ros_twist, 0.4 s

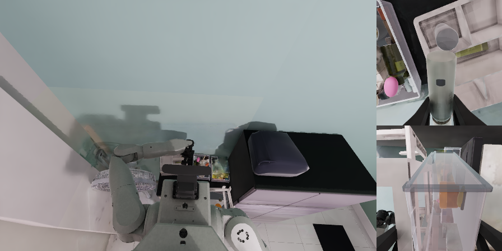R 75 -234 71, 98 -21 2, 1 -5 -100, 71. L 503 12 179, 5 7 -100, 21 97 8, 23. Camera -62 -3 1315, 62 1 -78, 5 -100 2

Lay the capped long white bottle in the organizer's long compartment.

right_twist: {linear: {x: 0.000, y: 0.000, z: 0.000}, angular: {x: 0.00, y: 0.00, z: 0.00}}
right_gripper: {position: 0.030}
left_twist: {linear: {x: -0.016, y: 0.115, z: 0.011}, angular: {x: -0.05, y: 0.03, z: 0.20}}
left_gripper: {position: 0.013}
